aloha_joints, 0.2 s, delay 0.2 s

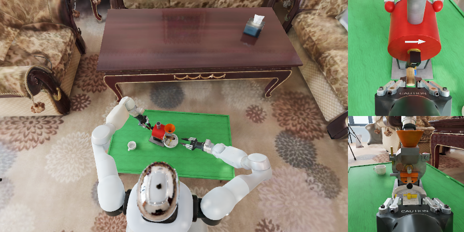R joints 12 40 -93 80 69 32 -24, 490 -79 309, 31 89 -35, 94 -33 0, 35. L joints -16 -62 68 -37 -30 -18 76, 584 176 290, -16 -48 -86, -94 33 0, 19. Camera -85 -34 1651, 51 2 -86, 8 -100 2
[-0.275, -1.087, 1.190, -0.648, -0.523, -0.314, 1.320, 0.19, 0.204, 0.699, -1.627, 1.393, 1.210, 0.562, -0.427, 0.34]

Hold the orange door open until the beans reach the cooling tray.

[-0.283, -1.147, 1.179, -0.548, -0.533, -0.339, 1.361, 0.17, 0.204, 0.699, -1.627, 1.393, 1.210, 0.562, -0.427, 0.34]
